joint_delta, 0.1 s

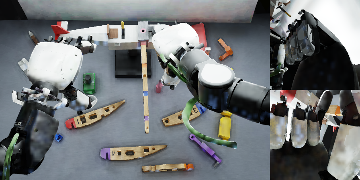R joints -21 -84 77 -82 -34 24, 529 -21 106, -4 50 -87, -99 -14 -4, 18, tips 39 93 68, 40 52 73, 25 72 4, 40 72 -9, 54 69 -26. L joints 42 -55 51 -42 -56 90, 493 157 164, 29 -75 -60, 88 -3 47, 92, tips 21 -129 72, 28 -12 77, 17 -69 6, 31 -69 -8, 46 -70 -20. Camera 169 52 745, 44 0 -90, 0 -100 0

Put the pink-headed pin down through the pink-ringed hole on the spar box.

R491474511511440528499t500500500i500501500 L500500500500500500497i500501500
